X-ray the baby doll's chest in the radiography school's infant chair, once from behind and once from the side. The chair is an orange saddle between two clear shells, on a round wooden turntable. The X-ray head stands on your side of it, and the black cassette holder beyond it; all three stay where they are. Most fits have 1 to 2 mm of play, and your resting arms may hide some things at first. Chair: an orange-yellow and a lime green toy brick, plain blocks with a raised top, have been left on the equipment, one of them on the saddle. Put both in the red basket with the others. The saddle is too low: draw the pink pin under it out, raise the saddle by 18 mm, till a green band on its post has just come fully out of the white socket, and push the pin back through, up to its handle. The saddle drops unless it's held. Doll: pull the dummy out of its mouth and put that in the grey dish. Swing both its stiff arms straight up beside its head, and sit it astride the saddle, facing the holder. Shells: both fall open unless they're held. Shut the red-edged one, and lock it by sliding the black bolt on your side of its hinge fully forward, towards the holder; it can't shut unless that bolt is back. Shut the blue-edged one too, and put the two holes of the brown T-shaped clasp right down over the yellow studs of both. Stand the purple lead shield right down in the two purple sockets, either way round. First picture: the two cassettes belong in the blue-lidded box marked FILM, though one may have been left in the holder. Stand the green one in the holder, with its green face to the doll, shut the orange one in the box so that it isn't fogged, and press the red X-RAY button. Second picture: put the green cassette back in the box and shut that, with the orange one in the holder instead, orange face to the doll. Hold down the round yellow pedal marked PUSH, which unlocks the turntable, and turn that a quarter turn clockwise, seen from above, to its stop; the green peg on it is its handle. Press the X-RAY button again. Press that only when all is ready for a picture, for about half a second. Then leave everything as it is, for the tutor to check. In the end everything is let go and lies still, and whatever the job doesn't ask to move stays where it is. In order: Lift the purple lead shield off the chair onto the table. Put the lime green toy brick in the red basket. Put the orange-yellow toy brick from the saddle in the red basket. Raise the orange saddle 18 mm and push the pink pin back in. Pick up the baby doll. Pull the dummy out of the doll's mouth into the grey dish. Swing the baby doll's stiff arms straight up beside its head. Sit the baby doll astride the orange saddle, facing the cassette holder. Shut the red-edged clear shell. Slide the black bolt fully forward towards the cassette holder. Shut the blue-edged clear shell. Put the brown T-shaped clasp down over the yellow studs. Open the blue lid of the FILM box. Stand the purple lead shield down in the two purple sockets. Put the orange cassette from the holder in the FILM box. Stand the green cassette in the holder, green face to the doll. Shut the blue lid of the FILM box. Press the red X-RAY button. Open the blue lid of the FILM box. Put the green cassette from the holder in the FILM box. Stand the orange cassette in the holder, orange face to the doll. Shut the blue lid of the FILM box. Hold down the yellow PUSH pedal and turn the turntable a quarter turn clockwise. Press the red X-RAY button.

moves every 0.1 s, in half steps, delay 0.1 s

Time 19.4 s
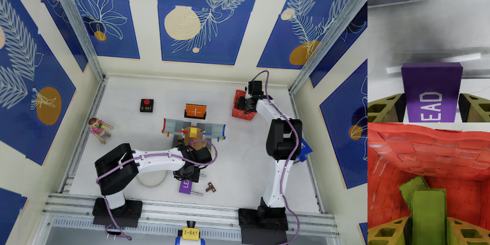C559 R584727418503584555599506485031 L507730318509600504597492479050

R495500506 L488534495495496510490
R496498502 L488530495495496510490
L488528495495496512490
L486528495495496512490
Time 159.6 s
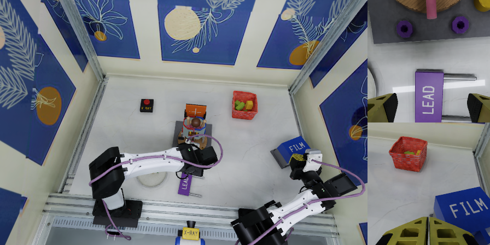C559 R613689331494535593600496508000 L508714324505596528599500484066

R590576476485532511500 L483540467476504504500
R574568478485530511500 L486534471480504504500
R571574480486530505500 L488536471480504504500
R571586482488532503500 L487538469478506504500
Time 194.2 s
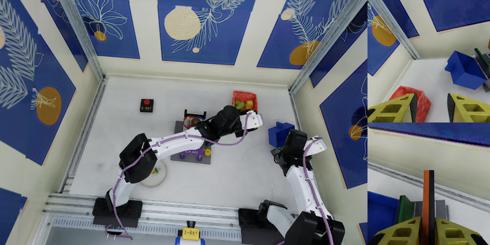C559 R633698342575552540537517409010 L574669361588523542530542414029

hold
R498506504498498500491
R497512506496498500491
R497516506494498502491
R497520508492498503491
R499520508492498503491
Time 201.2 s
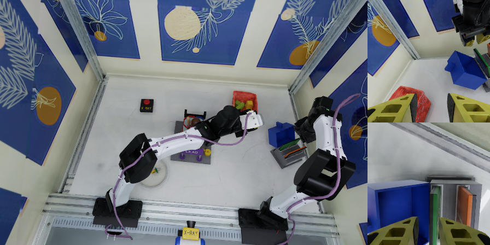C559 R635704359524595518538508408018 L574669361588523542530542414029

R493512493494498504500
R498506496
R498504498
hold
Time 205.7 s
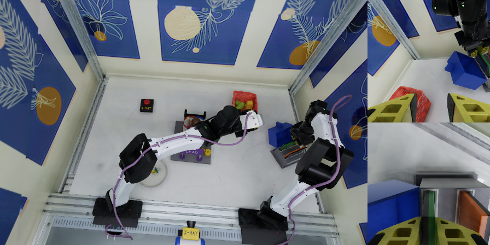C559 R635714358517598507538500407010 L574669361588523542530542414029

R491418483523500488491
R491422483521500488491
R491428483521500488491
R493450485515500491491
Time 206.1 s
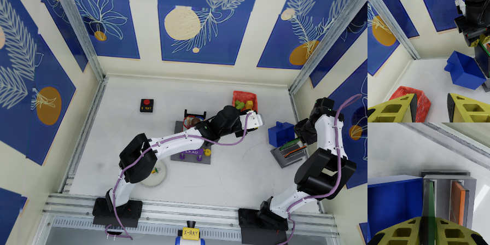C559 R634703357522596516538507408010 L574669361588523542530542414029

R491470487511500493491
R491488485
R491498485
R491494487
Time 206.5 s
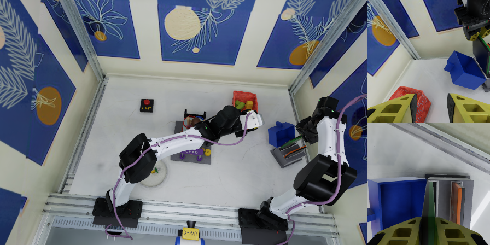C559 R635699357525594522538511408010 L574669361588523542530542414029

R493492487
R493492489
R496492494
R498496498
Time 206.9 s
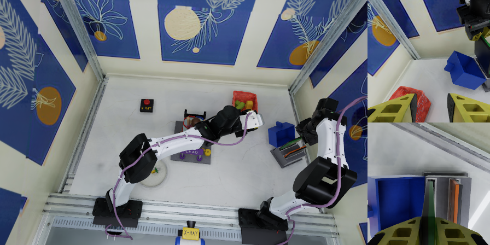C559 R634699356525594522538511408010 L574669361588523542530542414029

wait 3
R487466493
R473430488498500502491
R456394506506502502491
R444370527516504499491
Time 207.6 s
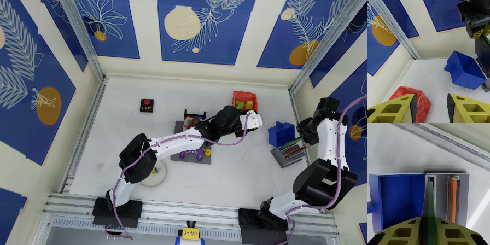C559 R632694355525594523537512408010 L574669361588523542530542414029

R426380532520506500491
R416398527518510503491
R417428521516512505491
R425446518516514503491
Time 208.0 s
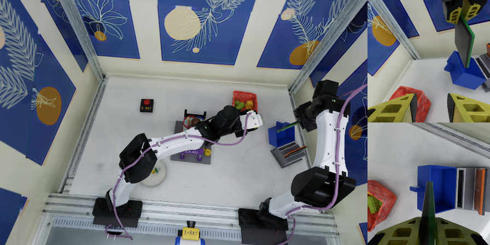C559 R621676364525590536538525411010 L574669361588523542530542414029

R439460517514514501491
R465468509510514499491
R473476510512512499491
R477484508512512497491
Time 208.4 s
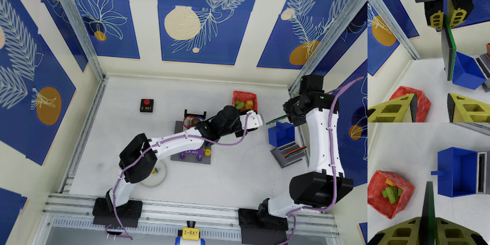C559 R610672368524588541534532412010 L574669361588523542530542414029

R473488510512508497491
R475494512512506495491
R483496515512506495491
R489496515512506495491
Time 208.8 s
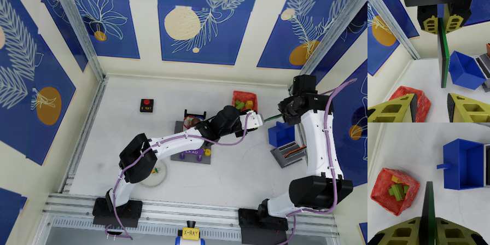C559 R605672368525586544531536412010 L574669361588523542530542414029

R489494515512506495491
R489492515512506495491
R489490515510504495491
R491492515510504495491
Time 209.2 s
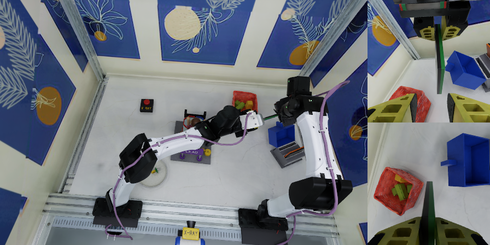C559 R603673369525585546530538413010 L574669361588523542530542414029

R497492510508504495491
R501492508506504496491
R502490506505502494491
R504488506505502494491
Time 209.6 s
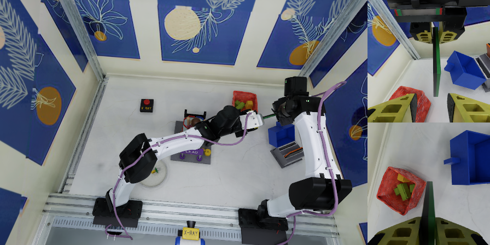C559 R601673370526584547529540413010 L574669361588523542530542414029

R502488506503500494491
R502490506504500496491
R502490504
R502490504
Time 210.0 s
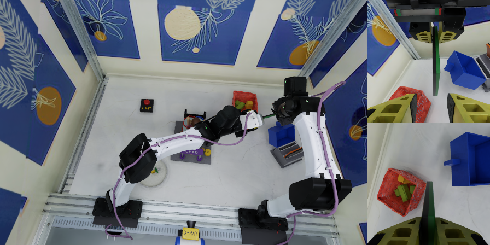C559 R601673371527584547529540413010 L574669361588523542530542414029

R500492504
R500492502
R500494502
R500494502
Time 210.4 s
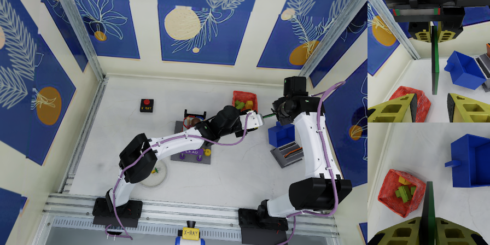C559 R602672371528583548529540413010 L574669361588523542530542414029

R500494502
R500494502
R500494502
R500494502
R500496500
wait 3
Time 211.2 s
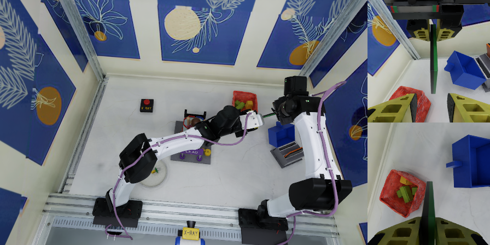C559 R602671371528583549529541414010 L574669361588523542530542414029

hold
L520506504
L541510509500502500500
L539510509
L544518516
L543528514496502504500
L547524514496502504500
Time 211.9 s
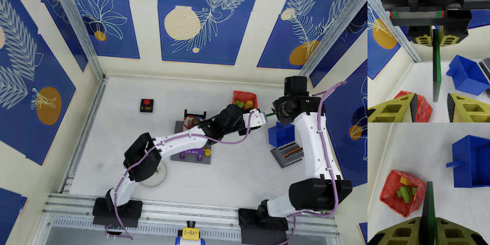C559 R602671371528583549529541414010 L579668364588520542531542415029

L535528509495502506500
L529532506495502508500
L526532504495502508500
L528530504495502506500
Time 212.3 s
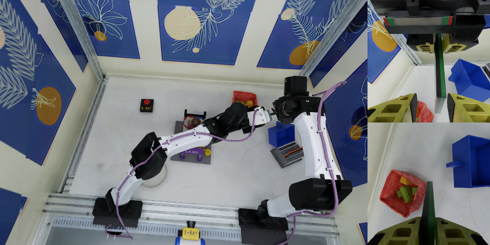C559 R602671371528583549529541414010 L583669366588520542531542415029

L530532504495502506500
L530530504495502506500
L530530504495502506500
L526530502495502506500
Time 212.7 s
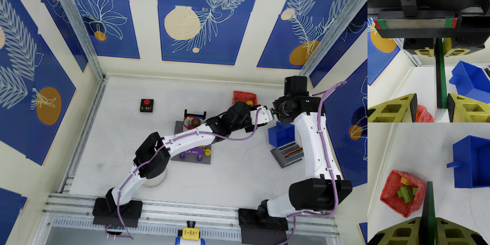C559 R602671371528583549529541414010 L585669367588520542531542415029

L520530498495502506500
L516530497495500506500
L514528495495500506500
L514528495495502506500
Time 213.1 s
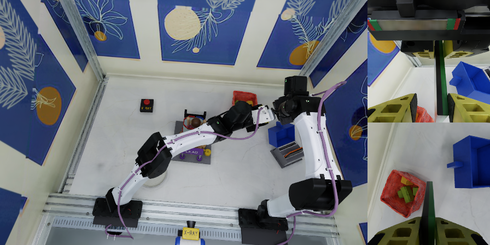C559 R602671371528583549529541414010 L587669368588520542531542415029

L516528495495502506500
L513526493495502506500
L508520495496500504500
L502510496
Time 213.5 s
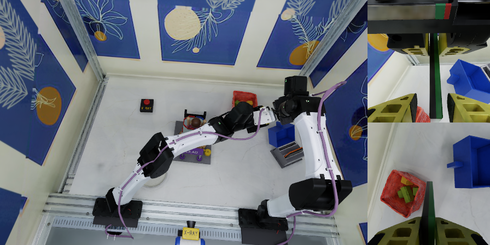C559 R602671371528583549529541414010 L588672368588522542530542414029

hold
L498496502
L498496502
L498496502
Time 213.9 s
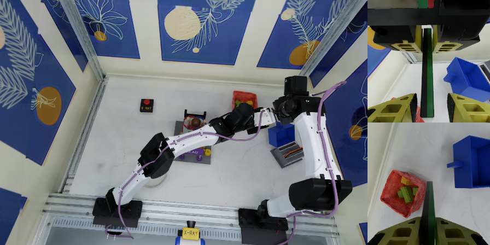C559 R602671371528583549529541414010 L589673367588524541529541414029

L498496502
L498496502
L498496502
L498496502
L498496502
L500496502
L500496502
L500496502
L500496502
L500496502
L500496502
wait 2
L497496506500500500471
L495494512500498500471
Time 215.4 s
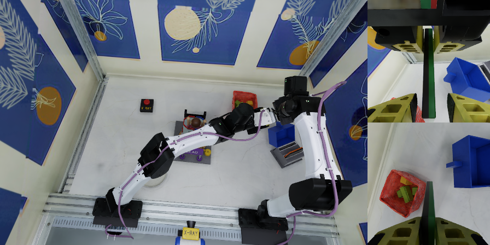C559 R602671371528583549529541414010 L588673367588524541529541414019

L495494512500500500490
L497494506500502500491
L500494502500502500491
L500494502
L498494504
L500494502
L500494502
L498494504
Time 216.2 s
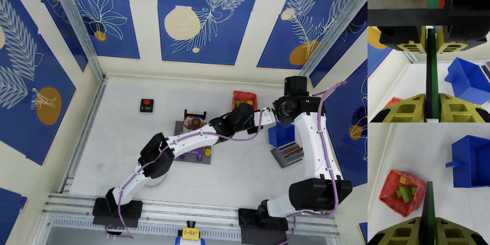C559 R602671371528583549529541414010 L588673367588524542530541414010

L498494504
L498496504
L498496504
L500496504
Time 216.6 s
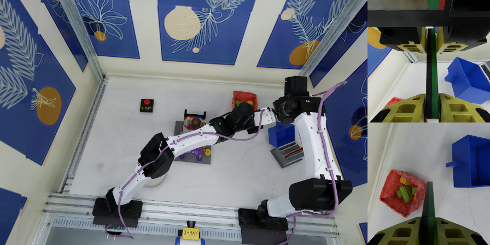C559 R602671371528583549529541414010 L588673367588524542529541414010

L500496504
L500496502
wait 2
R500502500500500498515
R500502500500500498515
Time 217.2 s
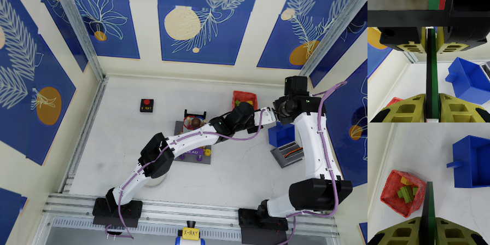C559 R602671371528583549529541414010 L588673367588524541529541414010

R500502500500500498512
L502502496
L503504492
L503504494
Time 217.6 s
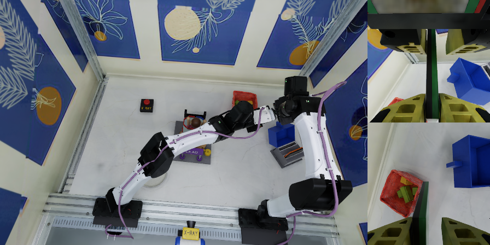C559 R602671371528583549529541414023 L588672369588524542530541414010

L502504494
L502502494
R520494504 L502504496
R541490507
R549488510 L471498490500500502491
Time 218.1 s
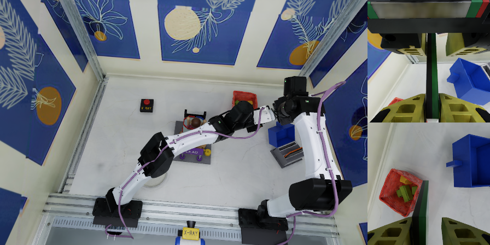C559 R602672371528583549530541414023 L588672368588524541530541414010

R551488514 L442492483500500504491
R541488515 L428484478
R530518522490498501500 L416452483504506504491
R528550524480496500500 L411430495508510503491
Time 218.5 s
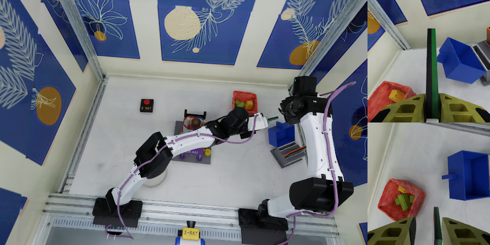C559 R609670371530582548530540413023 L582683365586533539525539411010

R532578523470494498500 L402442500509514509491
R527564516474496500500 L424462498509512511491
R525558510478498498500 L423484496501518518491
R523554506478498498500 L419494497498522522491
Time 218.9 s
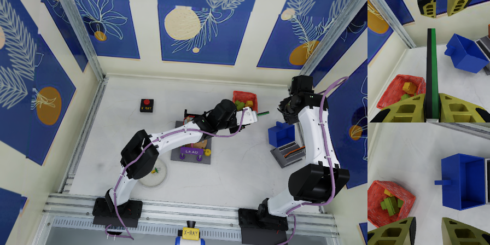C559 R612678373531586541532531411023 L571676367586533539524541412010

R527560506476498498500 L404498500494524527491
R529568506474500496540 L392488505492524525491
R530568504474500496540 L392480499490526523491
R530562502475502494537 L399478490488528521491
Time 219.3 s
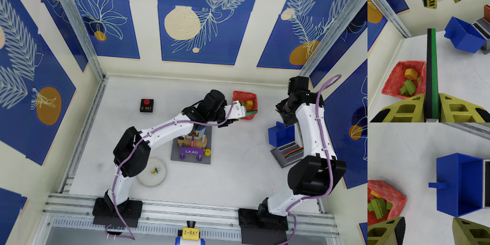C559 R613686375531589533536522409053 L558678373585543531513540409010

R530560500475502494518 L403474488485528517491
R530558500476502496509 L403464488485530511491
R530554500478502496500 L405458486487528507491
R528550498480502496500 L405456486484528501491
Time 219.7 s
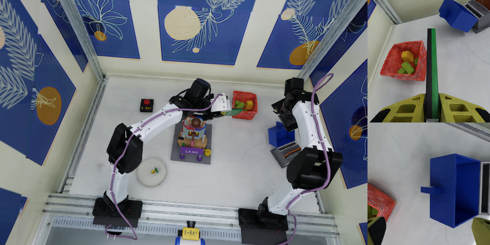C559 R615693375532591526537513408079 L544679378583552521503533405010

R526544498482502495500 L404456484482528499491
R526540498482504495500 L408458481482528495491
R524540498484504497500 L410462483479528494491
R524536498484504497500 L412476483475526492491
